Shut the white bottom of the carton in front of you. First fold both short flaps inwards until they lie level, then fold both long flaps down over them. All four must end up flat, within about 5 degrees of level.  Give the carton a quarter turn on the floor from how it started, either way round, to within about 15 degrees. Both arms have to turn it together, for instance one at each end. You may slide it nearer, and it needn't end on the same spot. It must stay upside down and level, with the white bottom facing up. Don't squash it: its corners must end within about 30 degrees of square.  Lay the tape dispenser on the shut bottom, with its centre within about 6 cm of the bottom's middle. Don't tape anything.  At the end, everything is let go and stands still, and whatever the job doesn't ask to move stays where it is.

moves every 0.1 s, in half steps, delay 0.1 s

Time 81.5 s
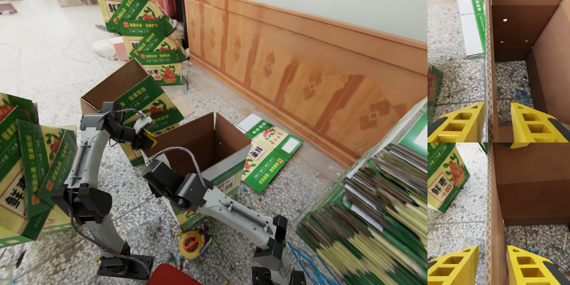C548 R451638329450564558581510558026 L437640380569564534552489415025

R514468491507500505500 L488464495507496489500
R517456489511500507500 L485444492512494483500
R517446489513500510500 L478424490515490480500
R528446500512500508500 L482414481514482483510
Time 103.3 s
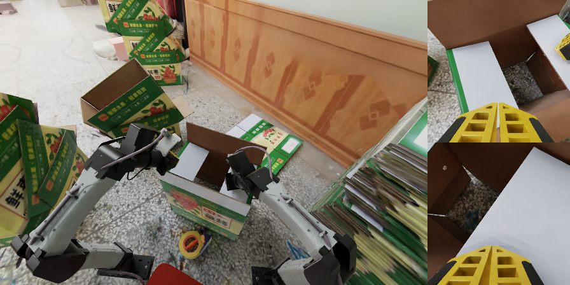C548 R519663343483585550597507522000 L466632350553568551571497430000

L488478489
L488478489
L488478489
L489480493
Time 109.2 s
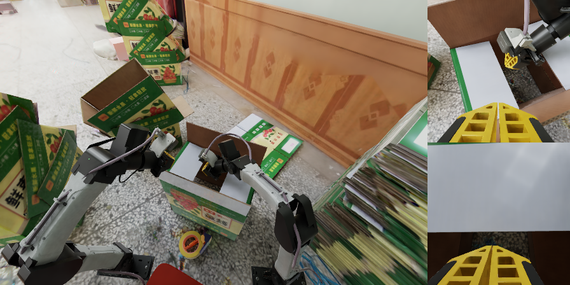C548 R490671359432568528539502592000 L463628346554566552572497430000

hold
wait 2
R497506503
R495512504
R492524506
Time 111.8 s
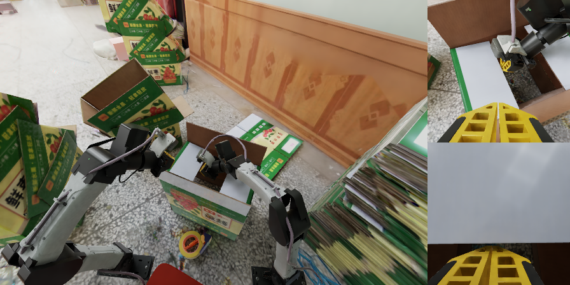C548 R487676361432569525539505592000 L463628346554566552572497430000

R491468505507500502500
R491470505507500502500
R493474504507500502500
R496482501
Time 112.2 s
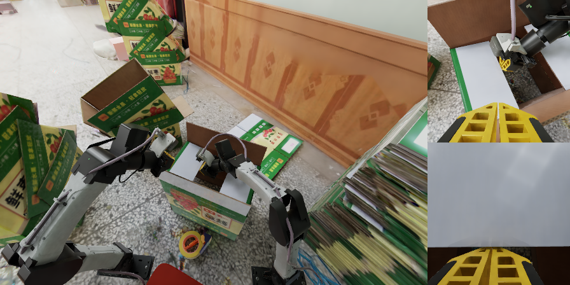C548 R487674361432568526539504592000 L463628346554566552572497430000

R496484501
R496484501
R498486501
R500490500
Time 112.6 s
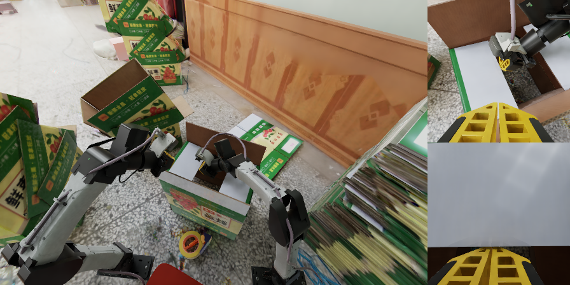C548 R486673362432568527539503592000 L463628346554566552572497430000

R500492500
R500492500
R500492500
R500494500
R500494500
R502494499
R500494500
R500494500
R500496500
R500496500
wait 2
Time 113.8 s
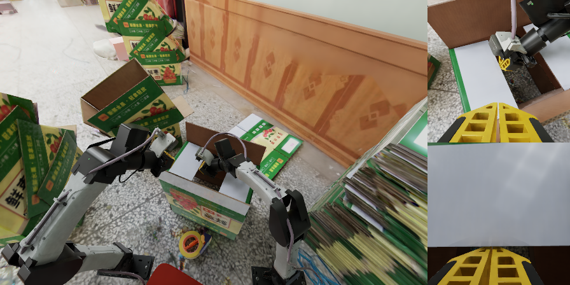C548 R486673362432568527539502592000 L463628346554566552572497430000

hold
hold
R499504498500500503500
R497508500502500506500
R495516497502500509500
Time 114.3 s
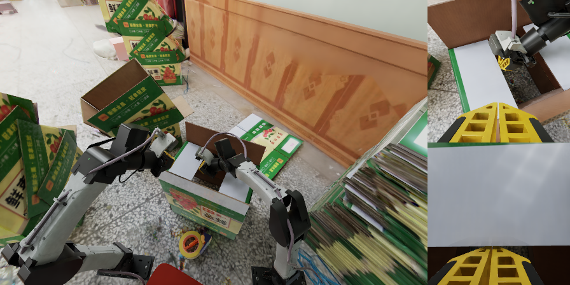C548 R486671363431566529539501592000 L463628346554566552572497430000

R498534488496498508500
R498550486492498506500
R498554486490498506500
R500548484491498505500
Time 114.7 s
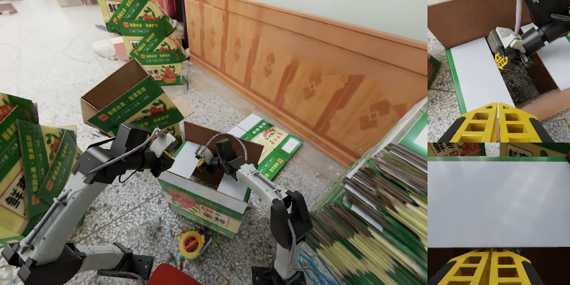C548 R484670364426559533539498592000 L463628346554566552572497430000

R501546486491498505500
R504538486490500503500
R506532485490500503500
R508528485491500505500
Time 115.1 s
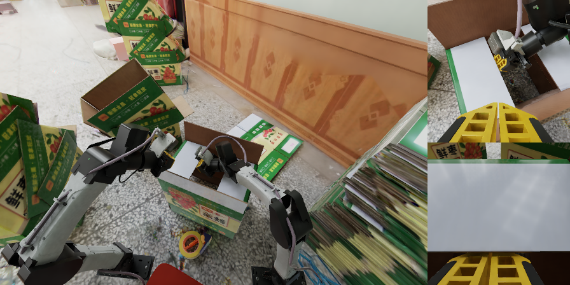C548 R482671364423554533539499592000 L463628346554566552572497430000

R508522485492500506500
R510522487492500506500
R511520488493500504500
R514522488491500502500
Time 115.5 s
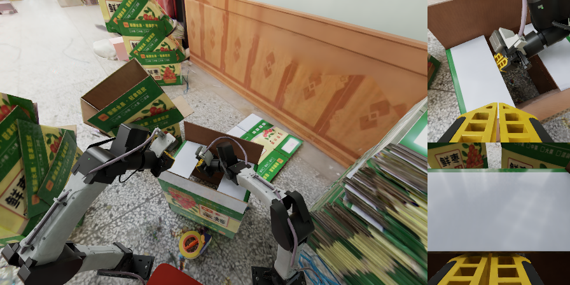C548 R482669364420550534539499592000 L463628346554566552572497430000

R512524490491500502500
R514526491492500499500
R514530491492500499500
R514532491490500498500
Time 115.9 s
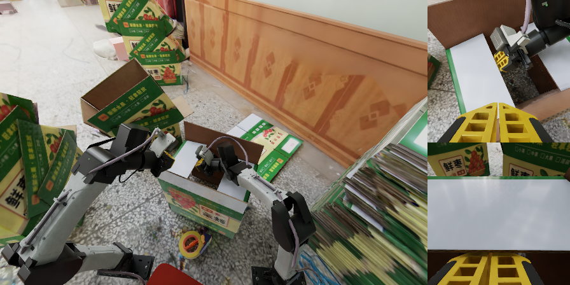C548 R481667363418547534538499593000 L463628346554566552572497430000

R514534491490500498500
R514536491490502498500
R515536493492502496500
R515536493491502495500
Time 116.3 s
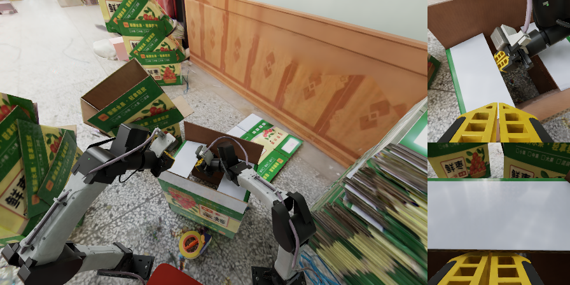C548 R481667363418546533537500593000 L463628346554566552572497430000

R513532497492502496500
R510522499495502497500
R508516501
R504508502
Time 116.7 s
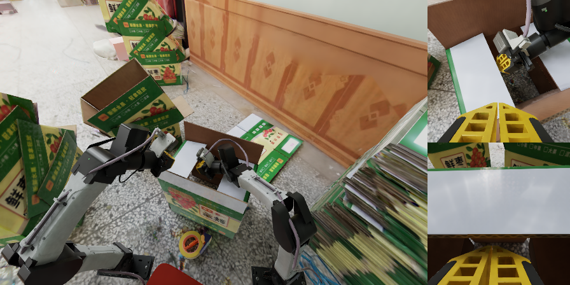C548 R482670362418548532538502593000 L463628346554566552572497430000

R503508503
R501508502
R501506502
R500506500
R500506500
R500506500
R501504502
R500502503
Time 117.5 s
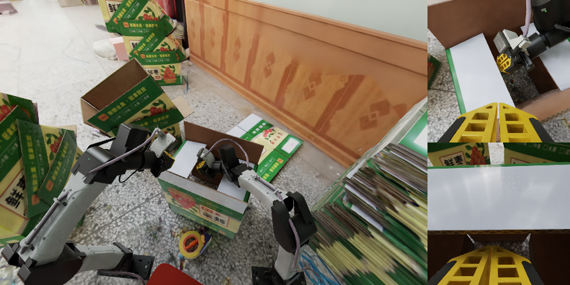C548 R483671362419549532538502592000 L463628346554566552572497430000

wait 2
R506494501499502498500
R513486497
R516464497499506496500
R519440497502506493500
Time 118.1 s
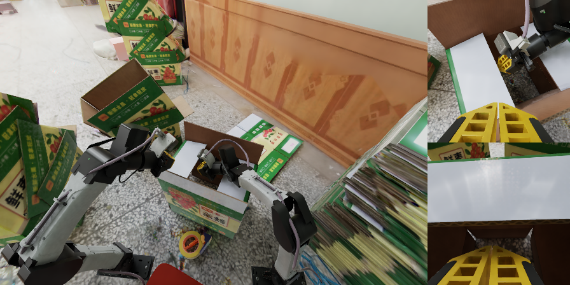C548 R484673361420552530539505592000 L463628346554566552572497430000

R511406501506508492500
R503376513513508494500
R493372516516508494500
R484386516516508494500
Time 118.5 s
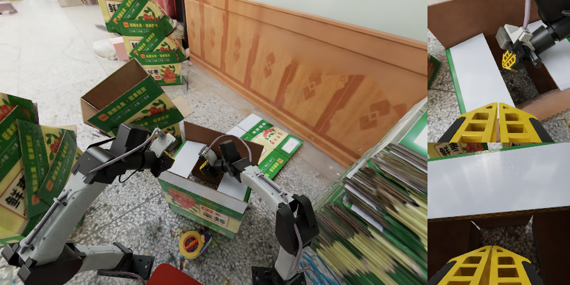C548 R487667360426561529543509590000 L463628346554566552572497430000

R474410516512508493500
R460434515509506492500
R451462520505506493500
R451488520499506493500
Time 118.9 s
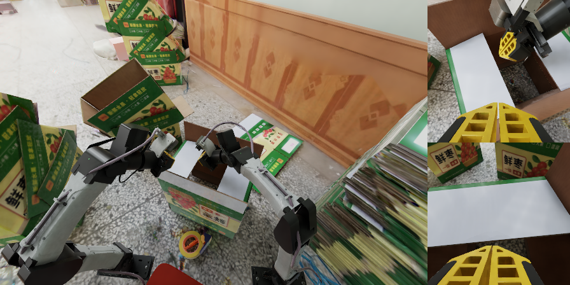C548 R485653361430562534546503589000 L463628346554566552572497430000

R457504517499506493500
R460506515501506494500
R465510511
R469516510
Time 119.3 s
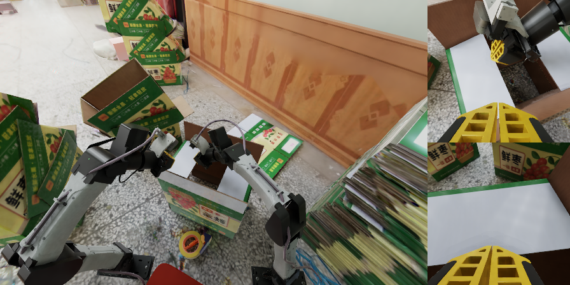C548 R481654364434566535549503587000 L463628346554566552572497430000

R474518509
R477522506
R480530498
R482538494
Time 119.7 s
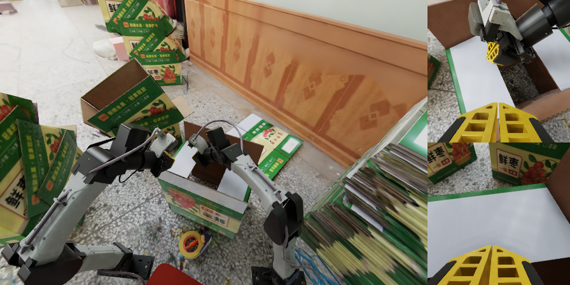C548 R479655365434565537550501587000 L463628346554566552572497430000

R482536494
R482530494
R482526494
R484526493
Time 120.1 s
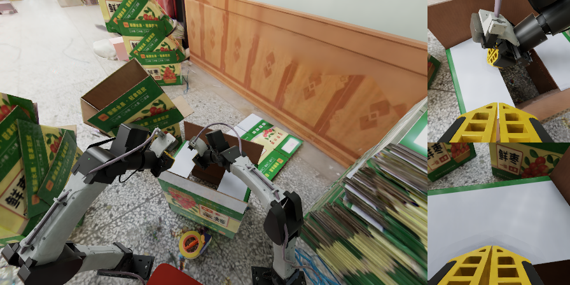C548 R479659366434566537550502586000 L463628346554566552572497430000

R484522493
R484520493
R484516493
R484514493
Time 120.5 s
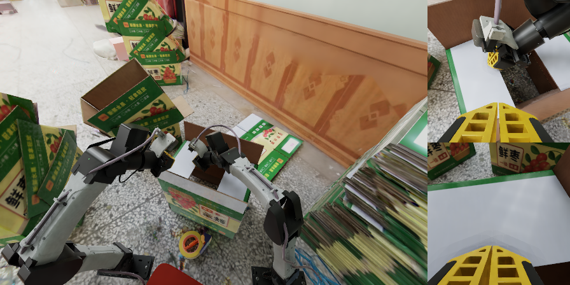C548 R479662366434566537550502586000 L463628346554566552572497430000

R484516493
R484512493
R484510493
R484508493
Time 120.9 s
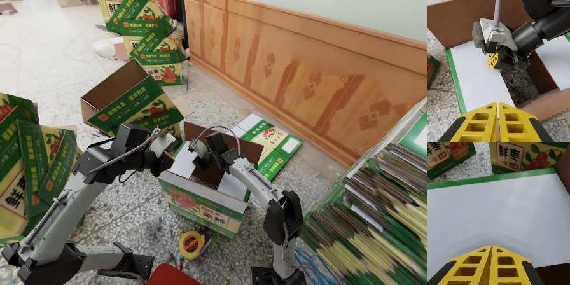C548 R479663366434566537550502586000 L463628346554566552572497430000

R484508493
R485506492
R484506493
R486506493
R493506498
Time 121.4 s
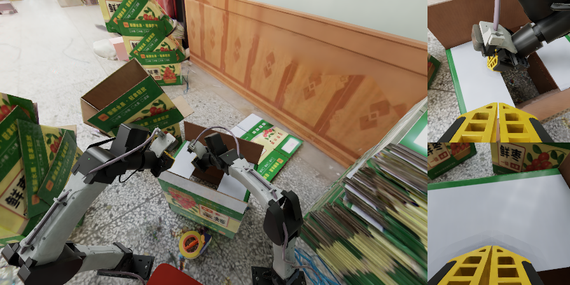C548 R477663365434566536550502587000 L463628346554566552572497430000

R498506501
R501506502
R501506502
R500506500
R500504500
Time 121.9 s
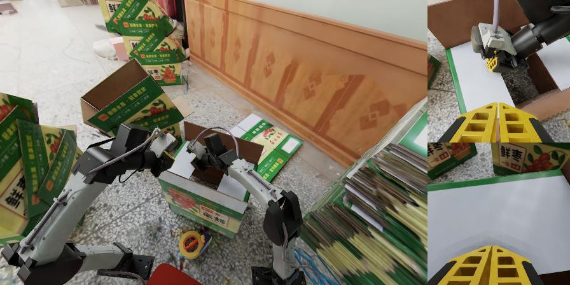C548 R477663364434566536550502587000 L463628346554566552572497430000

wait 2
R503484503503500503500 L496498493
R507468505507500505500 L494494487
R523444509510502509500 L488488476502500499500
R541422515514502514500 L483480470
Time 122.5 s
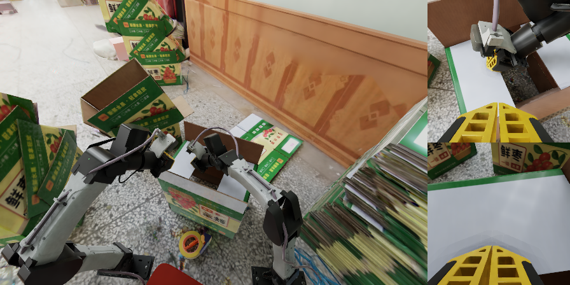C548 R477663365434566537550502587000 L463628346553567551572497430000

R540418511514500514500 L484478472506500498500
R557402509514500514500 L485480473505500496500
R563392507517498514500 L487486475
R570386506518498516500 L487488472503498497500
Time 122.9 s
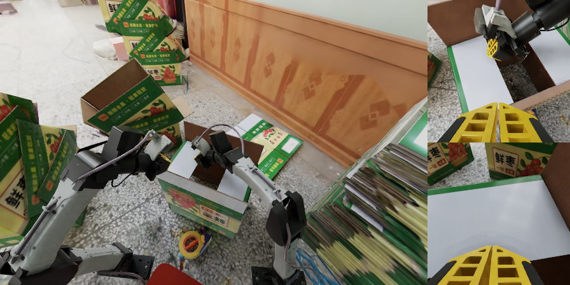C548 R482659368433563539552502585000 L460626342554566553572497430000

R575378508521498516500 L487488472
R573374504521496516500 L487492472
R572374502521496516500 L485498473
R551386499522494513500 L490502482
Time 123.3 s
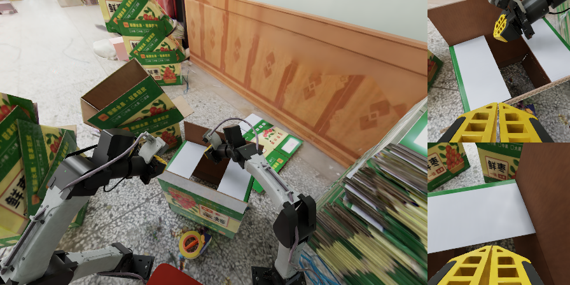C548 R493651371431559542554503584000 L458623338555564554572498430000

R553384498523494515500 L490508482
R558380498523494515500 L490514482
R574374501523496515500 L488516479497500503500
R556384495524496514500 L492510484
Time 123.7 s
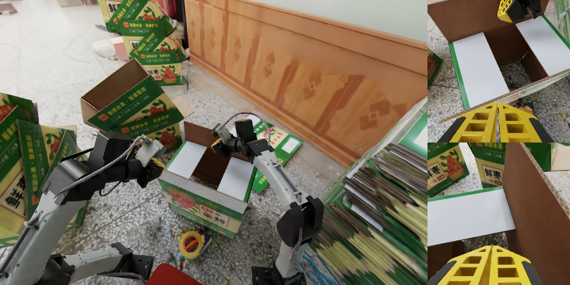C548 R502644374429555544555504583000 L456624336554564554572497430000

R556392495524494514500 L493514485
R563400494523494512500 L492520484497500503500
R578400503524496514500 L490522482495500504500
R586410506525496511500 L490520482
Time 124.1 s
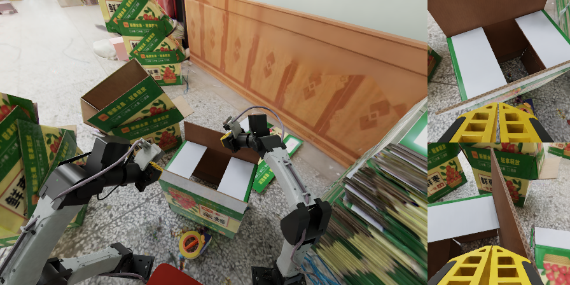C548 R511637377427549548556504582000 L455626333554566553572497431000

R585420505525494511500 L490524482497500505500
R586428506523494509500 L490524482
R558440501519494507500 L491518486
R555448504519494507500 L493520488498500504500
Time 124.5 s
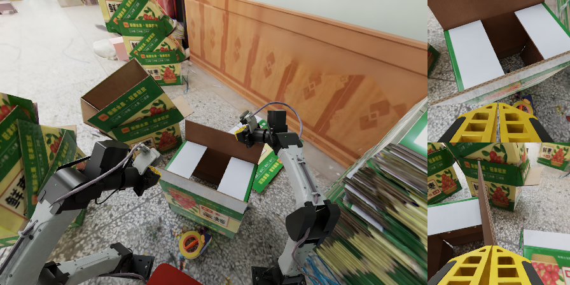C548 R526631381426543552559502581000 L454629331553567552572496431000

R562460508518494506500 L495522491
R579462517519496507500 L494526492497500505500
R562464516518496506500 L496518495
R560466513518494506500 L497520500
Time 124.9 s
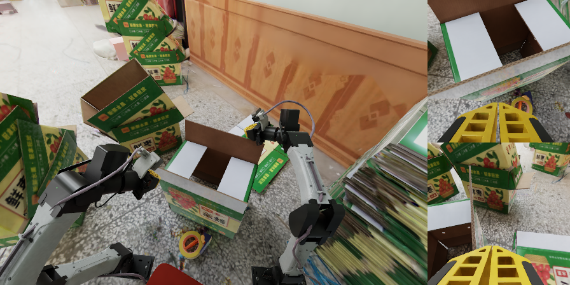C548 R536630384426539555560502580000 L453632329552569550572496431000

R564466512518492506500 L497526500498500504500
R571466514518492506500 L498528501
R562490503514490504500 L499530506498500504500
R545512488510484502500 L501536507499500506500
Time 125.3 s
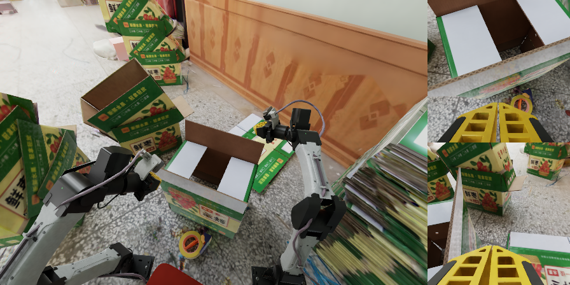C548 R547631388425535556560501580000 L453636329551571549572495431000

R516530469506478501500 L502534514499500506500
R495550457502476499500 L501532517499500506500
R487548456499478498500 L503524516
R477526441502482496500 L508522535499500506500
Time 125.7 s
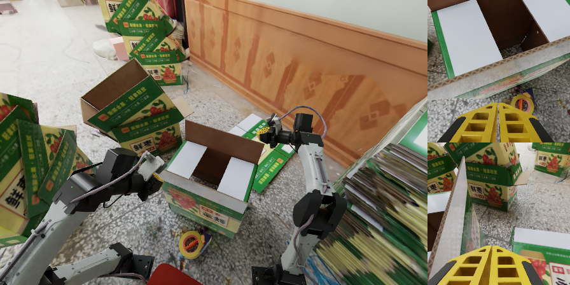C548 R550639385421536549554505584000 L454640331551572548572495431000

R468502428508482494500 L516518554498498507500
R471486425508486494500 L515514552
R461466418511488488500 L520506564
R455462412510492484500 L523498575
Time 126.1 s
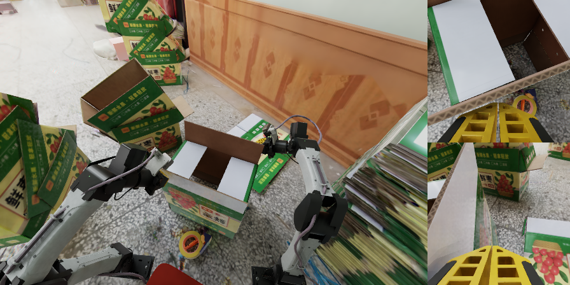C548 R547648377419541542550510586000 L456645338548575545572495431000

R454468413506494482500 L526488575509500498500
R456482417503496479500 L527502573506500501500
R459498420498498476500 L528512571
R465506427495500475500 L527514566
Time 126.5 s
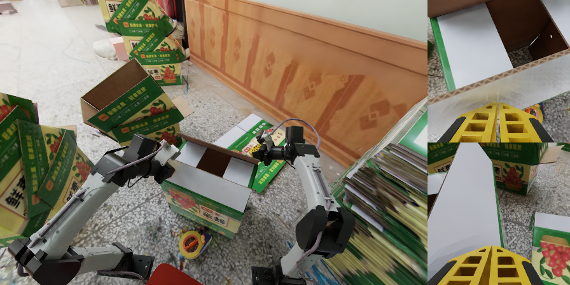C548 R540647364422549538548508587000 L461647349547575546573496432000

R468518433498500476500 L523524562
R476524440499502477500 L520528556506500501500
R481522449497502481500 L517526546
R486516462500504484500 L511536532
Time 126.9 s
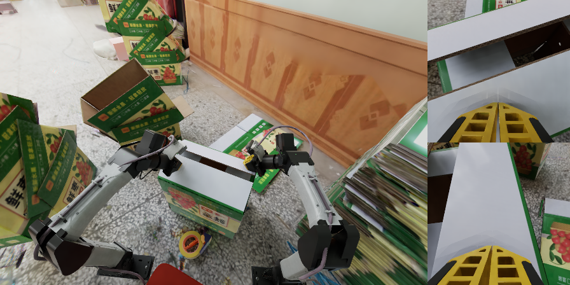C548 R534653354428561534548507588000 L465652359547574548573497432000

R491514471502504490500 L506542526
R493512472502502493500 L504544520
R496500477 L502538514
R495496481 L502534512
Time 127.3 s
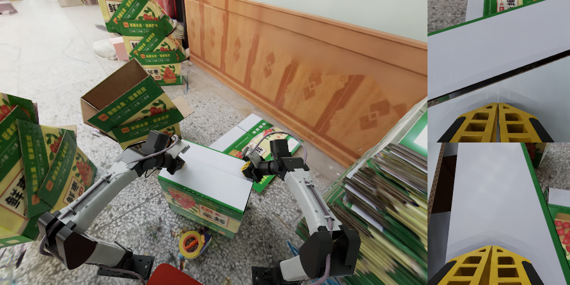C548 R532659350433566533549507587000 L466656363548573549573497432000

R494492484507500499500 L501532510
R495492481 L499534508
R496492483 L499534508
R496486485 L498528507
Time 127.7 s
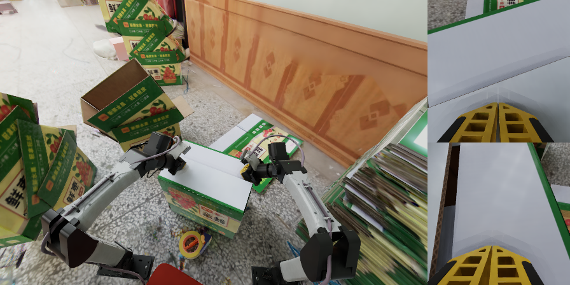C548 R531662349434567533549506587000 L467658364548573549573497432000

R496488485 L498528507
R496490485506498501500 L498530507
R496490485 L499528506
R496490485 L498524504
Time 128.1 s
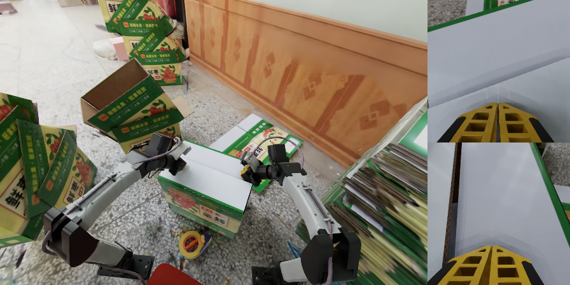C548 R531663349434567534550505587000 L467660365547573549573498432000

R497490487 L498520504
R497490487 L497518503
R497488487 L497518503
R497490487 L497516503
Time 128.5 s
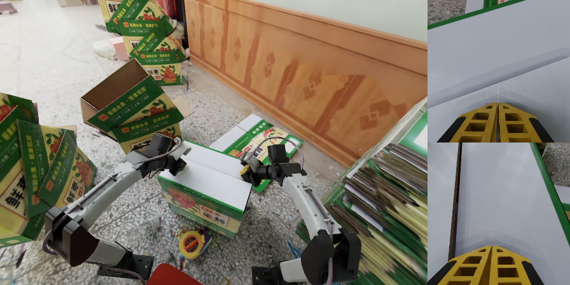C548 R531663349434567534549505587000 L467661365547574548573497432000

R497490490 L498512501
R499490493 L500508500
R499490496 L500504500
R500492497
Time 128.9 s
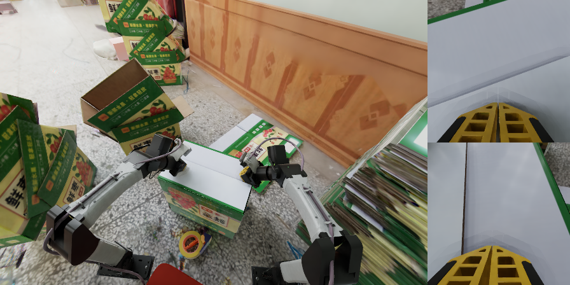C548 R531663347434567534549505587000 L467663365547574548573498432000

R500494500
R500496500
hold
hold
hold
R498496501
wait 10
R500484503506500501500 L501482502505498496500
R499472506511500501500 L501466502510498494500
